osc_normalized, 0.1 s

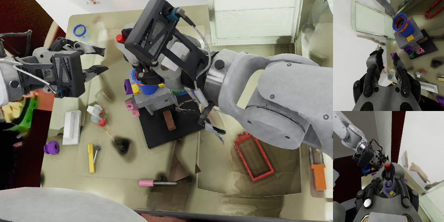R 364 -6 399, 37 93 -2, 93 -37 -1, 11. L 393 89 287, 50 -67 -54, -74 0 -68, 24. Camera 105 -205 847, 31 25 -92, 11 -97 -23

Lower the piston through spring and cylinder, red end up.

[-0.002, 0.006, -0.011, 0.002, 0.002, 0.003, 1.00, 0.000, 0.000, 0.000, 0.000, 0.000, 0.000, 0.59]
